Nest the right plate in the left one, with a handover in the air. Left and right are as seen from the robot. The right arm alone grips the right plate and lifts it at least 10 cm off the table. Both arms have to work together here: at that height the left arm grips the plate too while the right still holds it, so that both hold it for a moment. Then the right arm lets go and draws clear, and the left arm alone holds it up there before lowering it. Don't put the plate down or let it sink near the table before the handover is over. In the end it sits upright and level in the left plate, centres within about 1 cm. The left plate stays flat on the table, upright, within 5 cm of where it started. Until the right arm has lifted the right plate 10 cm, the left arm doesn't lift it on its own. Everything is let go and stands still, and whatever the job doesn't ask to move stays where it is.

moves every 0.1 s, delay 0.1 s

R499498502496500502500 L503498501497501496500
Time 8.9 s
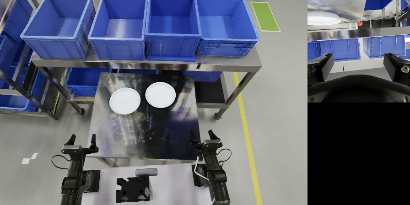C561 R562708327490522597401485493086 L414705322495522597400493496085

R497496504491500504500 L505495502493501492500
R495492510486500507500 L510492505489502486500
R493482515485500508500 L514486508486502482500
R492479522484500509494 L517483511485502480495
R490481527483500509494 L518484513484501479495
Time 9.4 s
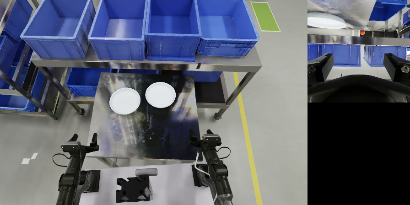C561 R560709329488540591403478497084 L417704323500534594400505498084

R489485532483501510488 L520485515483500480490
R488487536483501510490 L521486516482500480492
R487488540483501509484 L524487518481500481486
R486489543482501509489 L526488519480499482490
R490489530489501506495 L519491513486499488495
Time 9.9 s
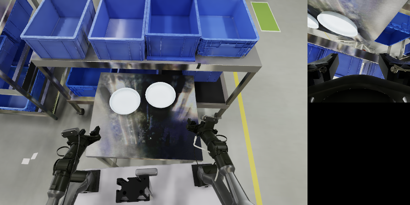C561 R556707342484562576406467507063 L425700329511554583405530493066

R489491529489501506488 L520492513487498489488
R488492533488501507488 L522493515485498489489
R490490529490500506494 L519493513487499491495
R489492530489500506488 L522492514486498491488
R487492533488500506489 L526493514484498490488
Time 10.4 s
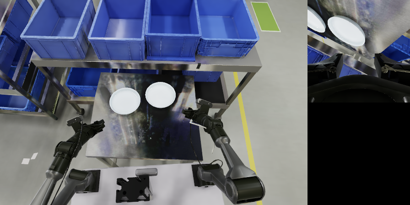C561 R551708355480576562409463516046 L432697335518567572411542483050

R489491529490500506495 L524494512486498491494
R488493529489501506491 L526495512485497492490
R486495531487501507491 L530496512482497491490
R488493526489501506495 L527494510485497492495
R487495525488501506494 L529495509484497493493
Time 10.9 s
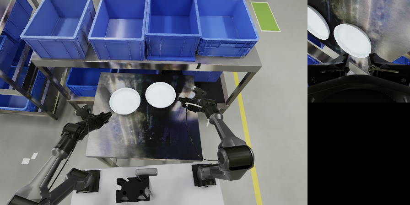C561 R546712369477586546411462526030 L442697342523579557416546470032

R485497526487501507494 L533496509482497493493
R486495522489500506500 L530496506483497494500
R487498519489500506500 L530496504483496494500
R487498515490500506500 L530496501484496495500
R487496513491500506500 L529496499485497496500
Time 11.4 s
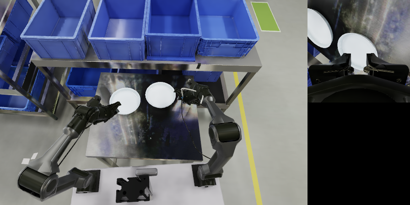C561 R542721381474592530414464536025 L453697349526587542421544457026

R489493508493500505500 L525495497486497497500
R491489504495499505500 L520494494488498497500
R492485501497499504500 L516493492490498497500
R492481499498499504500 L513492490492499498500
R493477498499499504500 L511491490493499498500
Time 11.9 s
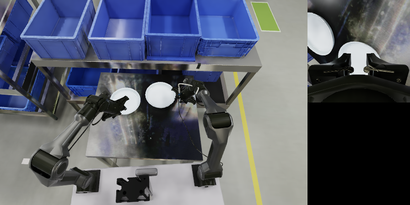C561 R540730386472594519416466542025 L461699352527591530425540448026

R493476497500498504500 L509491489494500498500
R493475497500498504500 L508490489494500498500
R493476497500498504500 L508490488494500498500
R493476497500498503500 L508490488494500498500
R494473496500498503500 L507489487494500499500
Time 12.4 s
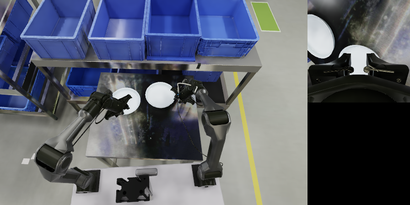C561 R539734388471594517417467544025 L465700354527593526426537445026

R495470495501498503500 L504489487496500499500
R495468494501497503500 L502488486497500499500
R495467494502497503500 L501488486497501499500
R495467494502497503500 L500488486497501499500
R495467494502497503500 L500488487
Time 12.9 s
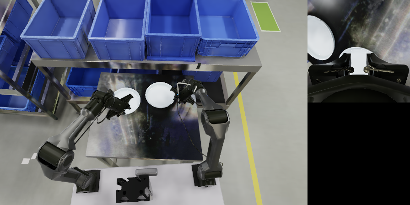C561 R538735388471594515417467545025 L466700354527593524426536443026

R496470495502498502500 L500489489
R497477496502498502500 L500491492
R498487497 L500493495
R499495498 L500497497
hold
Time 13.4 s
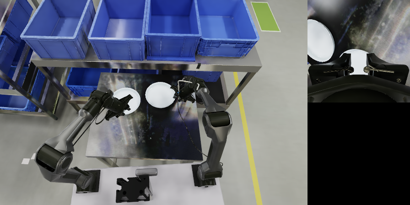C561 R537727387468593516417464542025 L466697351528594521426535443026

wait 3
R495513504
R490527508
R489531509
R489531508
R494521504
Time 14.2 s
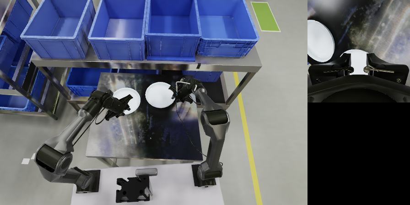C561 R534734389468593516417464542025 L466697350528594521426535443026

R498512501
R499508500
R500507499
R500507499
R500507499
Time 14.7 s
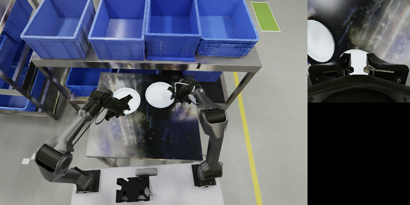C561 R534735390467593517417463542025 L466697350528594521426535443026

R500506498500501499475
R500504499500500499475
R500502499500500500490
hold
hold
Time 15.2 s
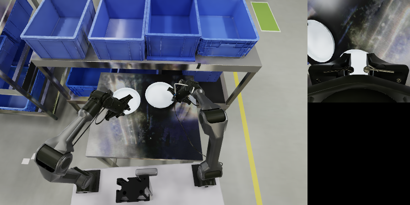C561 R534737389468593517417464542003 L466697350528594521426535443026

hold
R499491499
R499482498
R491467489499501500497
R485452481500502500497
R476447472501504500497
R471452465501505500497
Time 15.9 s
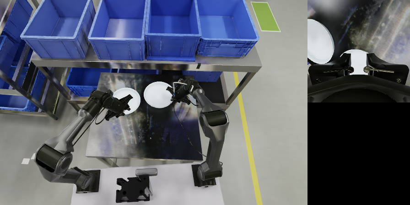C561 R530729385468593516417464544003 L466697350528594521426535443026

R472467462500505500497
R474476464499505500497
R479482471500504500497
R479484473500505500497
R478485472501505500497
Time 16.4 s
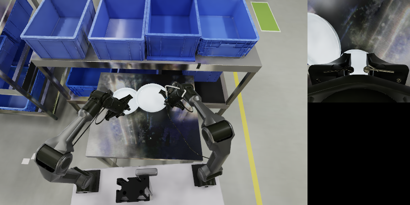C561 R519717370469594517420465548003 L466697350528594521426535443026

R479486475501505500497
R480485478502505500497
R483486483502505500497
R486487486502504500497
R489490489502504500497
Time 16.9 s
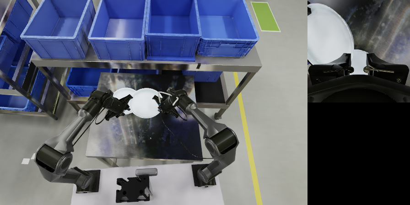C561 R510711357469593518423465553003 L466697350528594521426535443026

R491492492502503499497
R495495497502503499497
R496489497502504499497
R494483495501505499497
R496485497501504499497
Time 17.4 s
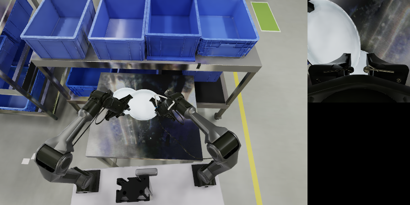C561 R506708352470594519425465556003 L466697350528594521426535443026

R498488503502502499497
R500492507503501499497
R501495508503501499497
R500495508503501499497
R500495508503501500497
